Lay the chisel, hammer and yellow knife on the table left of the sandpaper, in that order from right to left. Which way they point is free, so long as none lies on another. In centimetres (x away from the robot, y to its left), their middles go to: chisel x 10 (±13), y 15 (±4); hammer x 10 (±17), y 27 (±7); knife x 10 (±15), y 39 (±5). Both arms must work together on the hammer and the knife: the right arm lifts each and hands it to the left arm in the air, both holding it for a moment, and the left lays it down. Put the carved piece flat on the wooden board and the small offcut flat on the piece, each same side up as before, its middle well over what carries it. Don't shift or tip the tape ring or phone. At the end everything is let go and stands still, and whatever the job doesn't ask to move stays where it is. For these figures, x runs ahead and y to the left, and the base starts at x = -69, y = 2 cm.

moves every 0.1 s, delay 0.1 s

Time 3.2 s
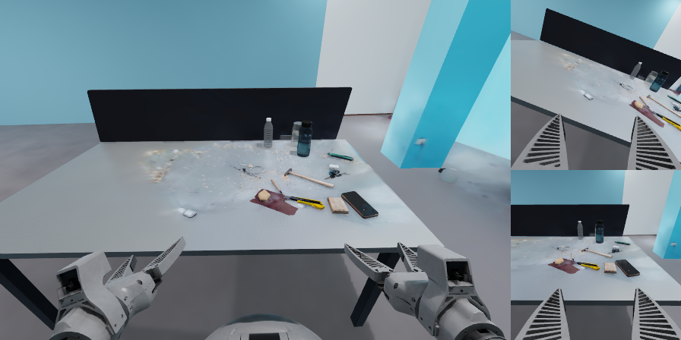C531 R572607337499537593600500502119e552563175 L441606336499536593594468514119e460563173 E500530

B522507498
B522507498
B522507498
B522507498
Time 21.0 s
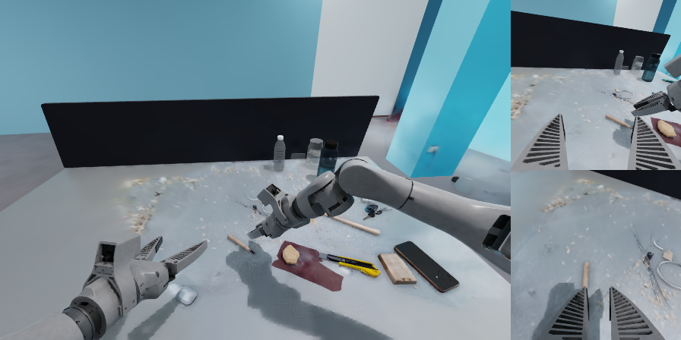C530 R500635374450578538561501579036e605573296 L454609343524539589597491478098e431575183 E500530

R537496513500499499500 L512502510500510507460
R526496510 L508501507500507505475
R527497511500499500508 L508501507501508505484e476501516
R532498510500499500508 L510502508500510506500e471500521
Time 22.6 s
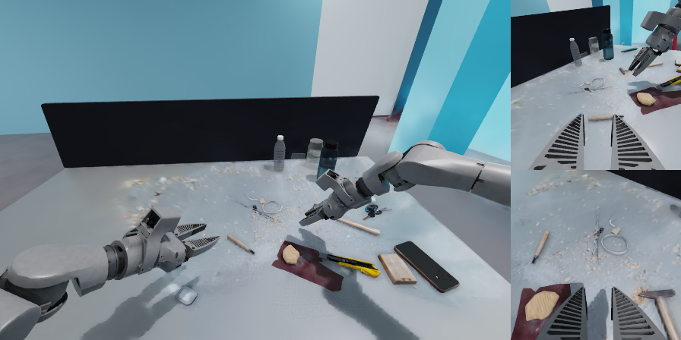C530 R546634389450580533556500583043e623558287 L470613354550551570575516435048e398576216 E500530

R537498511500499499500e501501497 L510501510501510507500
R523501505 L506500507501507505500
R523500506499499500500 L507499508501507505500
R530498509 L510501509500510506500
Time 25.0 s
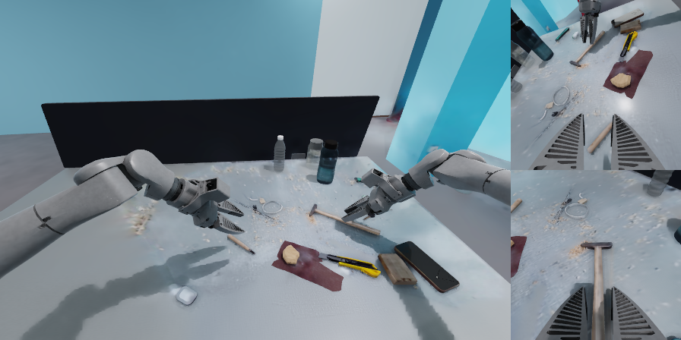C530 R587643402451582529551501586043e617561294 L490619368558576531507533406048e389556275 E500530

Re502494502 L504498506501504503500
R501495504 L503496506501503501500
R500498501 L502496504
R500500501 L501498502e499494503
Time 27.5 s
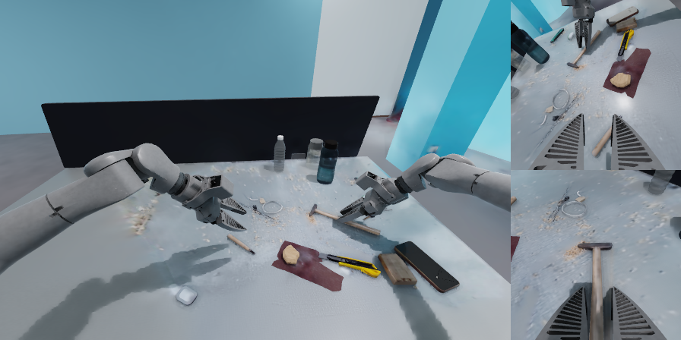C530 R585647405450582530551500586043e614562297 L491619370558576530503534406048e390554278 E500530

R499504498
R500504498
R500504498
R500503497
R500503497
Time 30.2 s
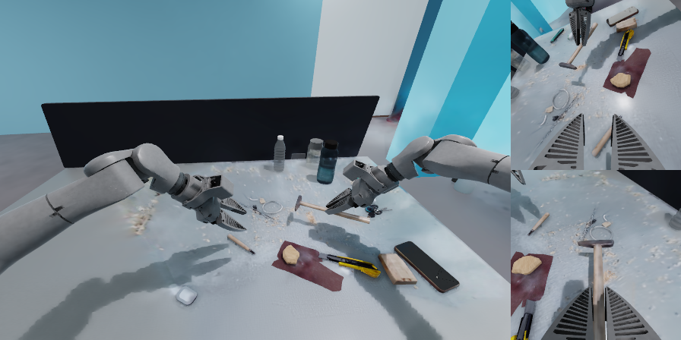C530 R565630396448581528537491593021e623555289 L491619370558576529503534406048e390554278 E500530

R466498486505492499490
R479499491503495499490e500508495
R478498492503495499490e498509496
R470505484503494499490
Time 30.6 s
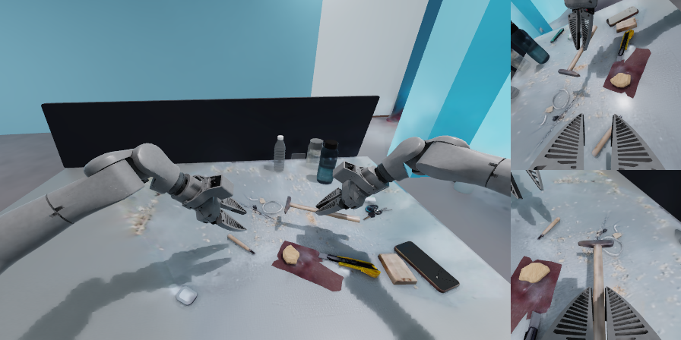C530 R554628392447580528529485595021e624557287 L491619370558576529503534406048e390554278 E500530

R465503483504493499490
R479500491503495499490
R479499492503495499490
R471499489504494498490
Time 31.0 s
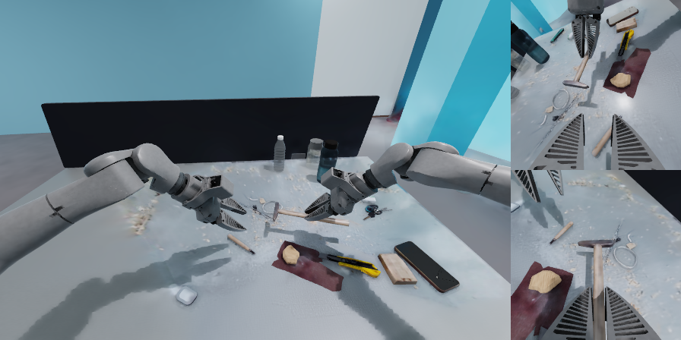C530 R543628387445579528521480596021e624558286 L491619370558576529503534406048e390554278 E500530

R465500485504493498490
R476502489502495499490
R477501489502495499490e494511500
R471501488504493499490e493513501
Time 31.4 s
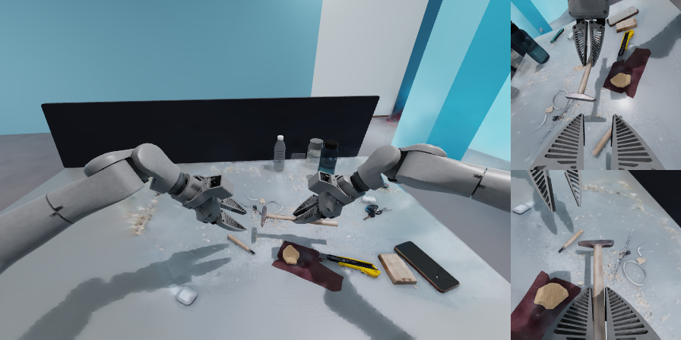C530 R533627383445579528512475596021e622560286 L491619370558576529503534406048e390554278 E500530

R465503483503492500490
R475501489502495499490
R480500491502496499490
R481499493503496499490
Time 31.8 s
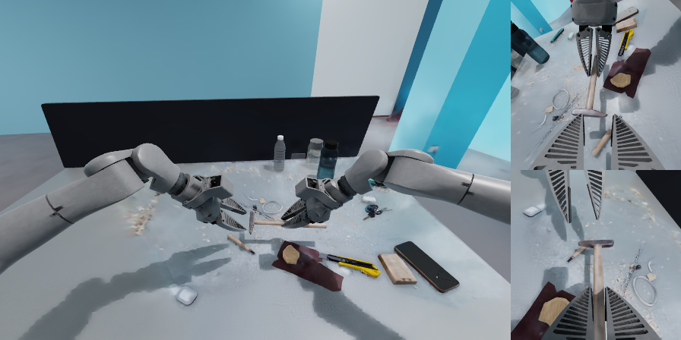C530 R522628377443578526504471596021e620563287 L491619370558576529503534406048e390554278 E500530

R483499494503496500490
R486499496502497500490
R488500496
R490500496501498499490
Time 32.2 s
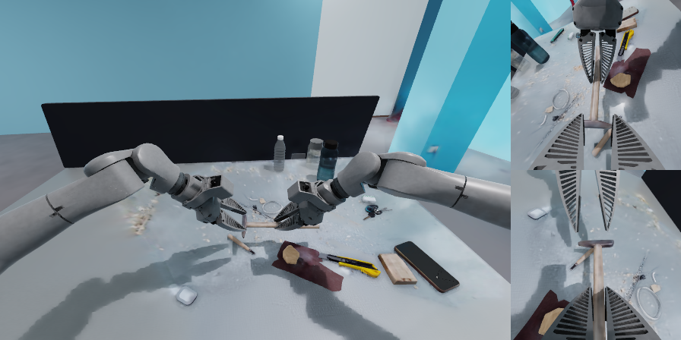C530 R516628375442577525500469595021e619564288 L491619370558576529503534406048e390554278 E500530

R493499498
R494499499501499500490
R494500499502499500490
R494500498
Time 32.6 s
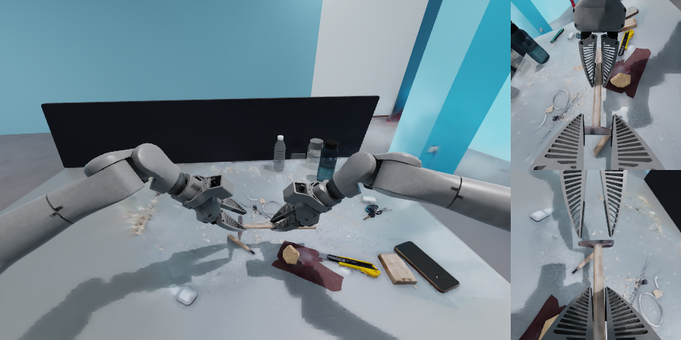C530 R514627375442577526498467594021e618565289 L491619370558576529503534406048e390554278 E500530

R493501496501498500490
R496502497
R497501498
R499501499
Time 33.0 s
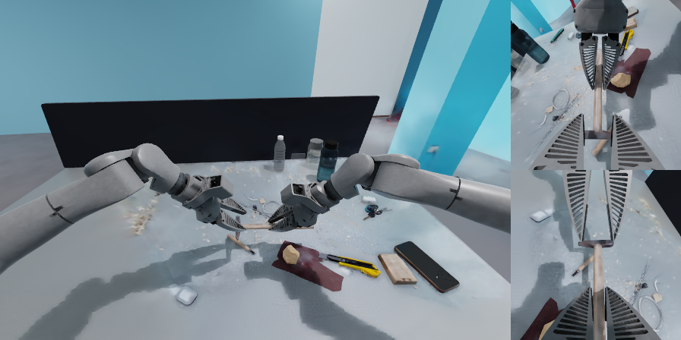C530 R512627374442577526497466594021e618565289 L491619370558576529503534406048e390554279 E500530

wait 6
L506508503
L511514505
L508509506
L507507506
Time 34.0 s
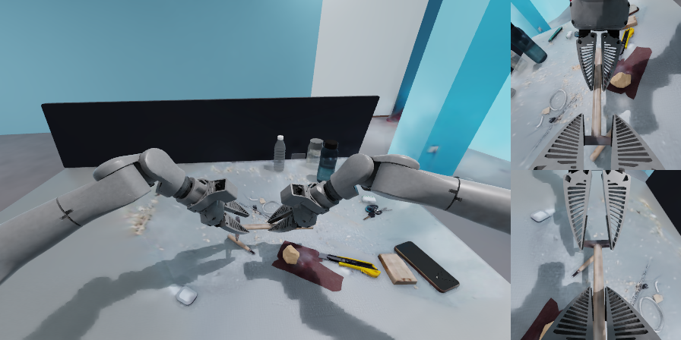C530 R512627374442577526497466594021e618565289 L494622371558576529503533406048e392556280 E500530

L507509506
L507508505
L505506505
L504505504
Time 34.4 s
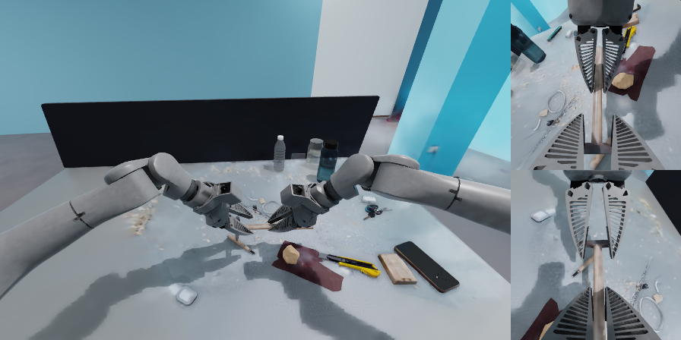C530 R512627374442577526497466594021e618565289 L496626372558576529503533406048e393558282 E500530

L503504503
L503504503
L503504504
L503504504
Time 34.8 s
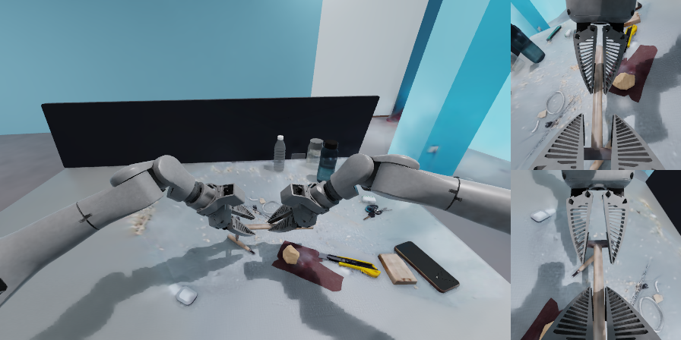C530 R512627374442577526497466594021e618565289 L498627373558576529503533406048e394559283 E500530

L502503503
L500502502501499501460
L499501502501499501460
L500501500500500500472
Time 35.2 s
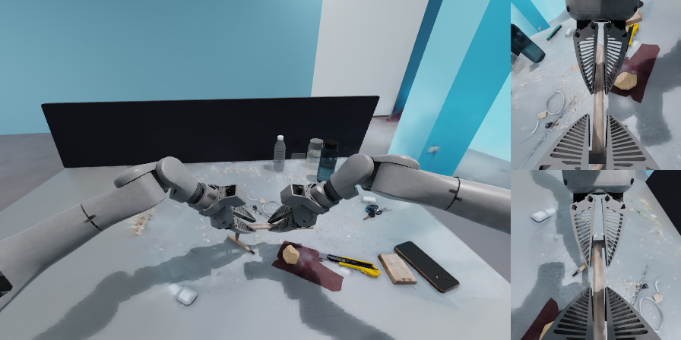C530 R512627374442577526497466594021e618565289 L499628374557576530503534406019e395560284 E500530

L499500501500500500483
L499500501500500500483
L499500501500500500483
hold
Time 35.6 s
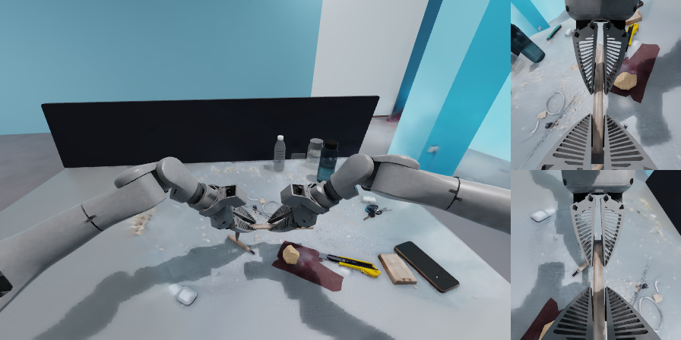C530 R512627374442577526497466594021e618565289 L499628374557576530503534406019e395560284 E500530

hold
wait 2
R500500500500500500525
R500500500500500500525
R500500500500500500521
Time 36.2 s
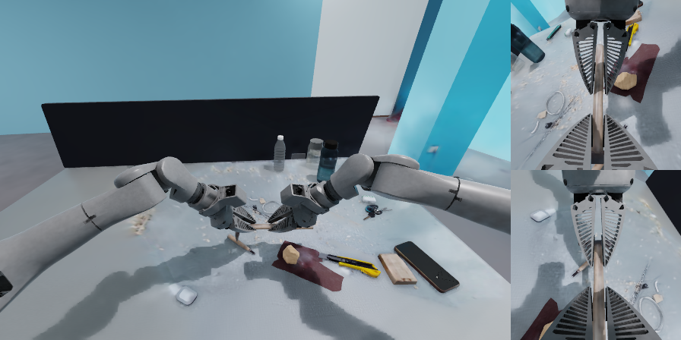C530 R512627374442577526497466594042e618565289 L498628374557576530503534406019e395560284 E500530

hold
hold
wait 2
R510490495499501500500
R521481491
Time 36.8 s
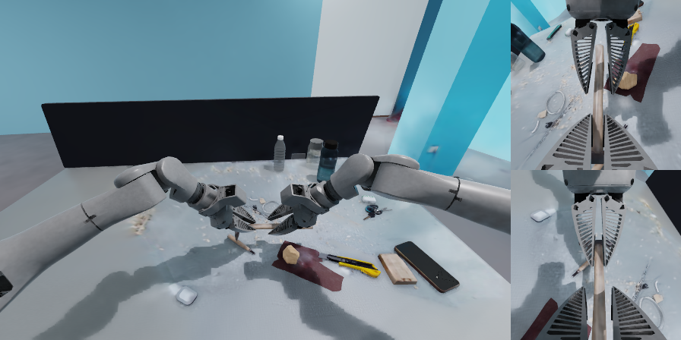C530 R513626372441577525497467594043e619564288 L498628374557576530503534406019e395560284 E500530

R521483495
R526493494498503500500 L493501498499495499490
R532497491496504500500 L485503497497490498490
R538500490496505500500 L482508493495488498490
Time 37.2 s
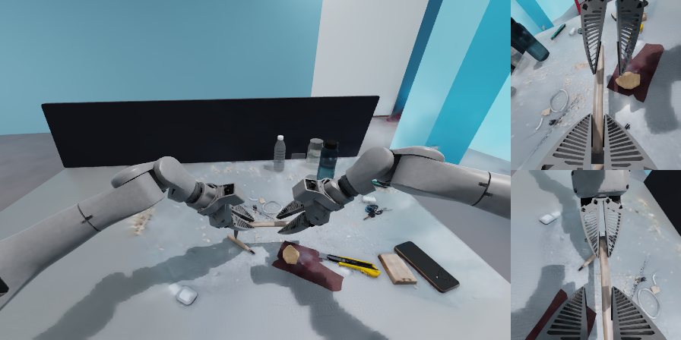C530 R523622369442578524500470595043e625559283 L495627375556576533510534406019e394560282 E500530

R526500493497504500500 L488508493496492499490
R527503494497504500507e508496484 L488507493496493499490
R531504492496505501507e509495480 L485506494496490498490
R537513485493506500505 L482508493496488498490
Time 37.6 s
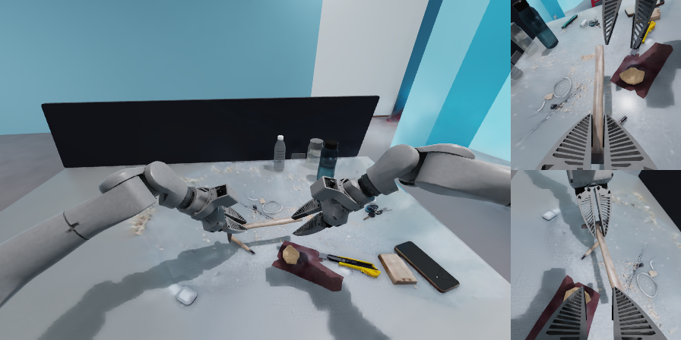C530 R534622366443578524506475597048e629555276 L489628374553576538524530408019e392561277 E500530

R527509490495504500500 L489508492496492499490
R527505494497504500500 L488508492496493499490
R531505492496505501500 L485505494496490498490
R538506492495506500500 L483508493496488497490
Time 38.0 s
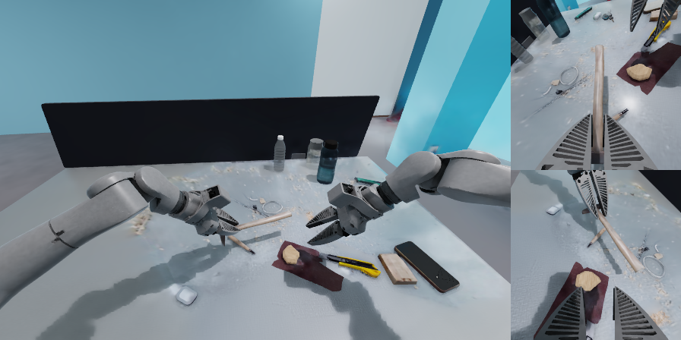C530 R545626362443579521512482598050e633551269 L482629373549576542537526411019e391563272 E500530

R528504496497504499500 L490508492496493498490
R526512487495504500500 L491509491496493498490
R530510486494505501500 L486506493496490498490
R537522476491506501500 L484508491495489498490
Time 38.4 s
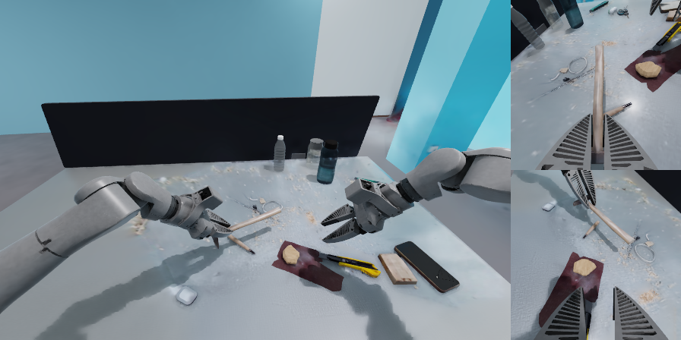C530 R557623363444580524518484597050e634549264 L476631372545576546550522416019e391566267 E500530

R525525477492504501500 L491507492496493498490
R523526478492503501500 L491507493496492498490
R529515487494504501500e498509488 L487506494496490497490
R533516487494505501500e497514486 L485506493496489497490
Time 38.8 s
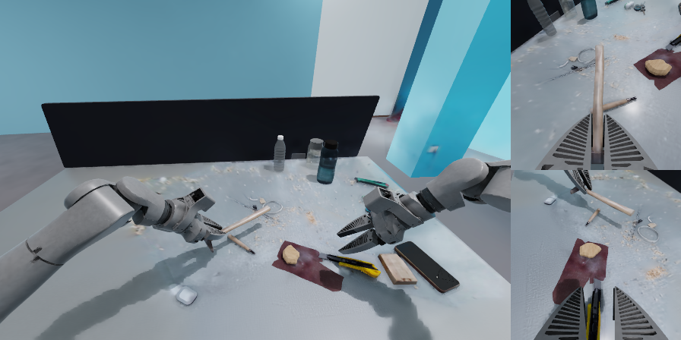C530 R569630358445581520523492597050e634551258 L470632371541577549561517423019e392570263 E500530

R522516487495504501500 L491507492496493498490
R518519490496504501500 L492507492496493498490
R521523493497504500500e493524492 L486505495497490498490
R524527493497504500500e491530493 L485506493496488497490
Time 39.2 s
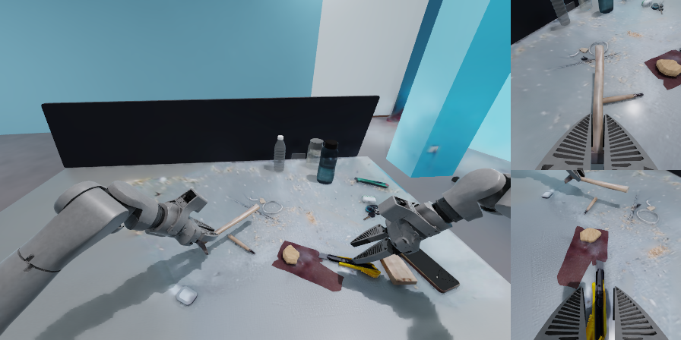C530 R579639353446583517528499596050e633556255 L464633370536578551571513431019e393572260 E500530

R513515498498503502500 L492506493496492497490e492490495
R505504501 L481508495496489499490e488483496
R502498504 L470508497495484499490
R501498503e496509500 L466515496495482498490
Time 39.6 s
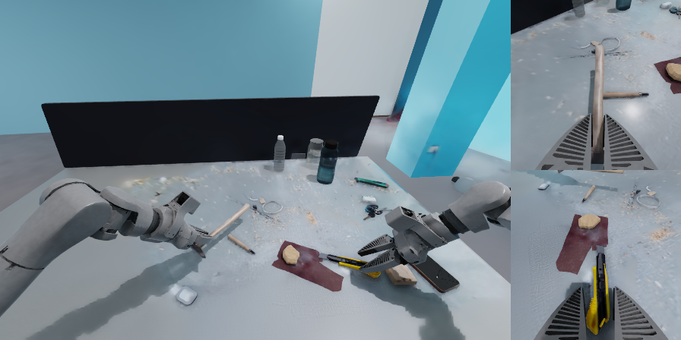C530 R582643352445582516530501595050e631562253 L459635367531579553582505443019e391571257 E500530

R501499502e496510499 L470519495495484498490
R499496504 L482520492495488498490e501504491
R501496504 L492512495497494498490e497496496
R501497503 L496510499499497499490
